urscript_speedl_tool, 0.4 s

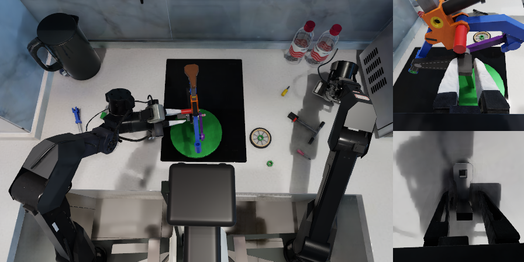R 485 918 463, 23 89 40, 87 0 -50, 32. L -56 723 295, 93 30 23, 17 22 -96, 15. Camera 929, -1 95 32, 100 1 0

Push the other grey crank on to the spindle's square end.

speedl(in_tool([0.000, 0.000, 0.001, 0.01, 0.01, 0.01]), a=5) # right
rq_move(255) # right
speedl(in_tool([0.000, 0.000, 0.000, 0.00, 0.00, 0.00]), a=5) # left
rq_move(255) # left
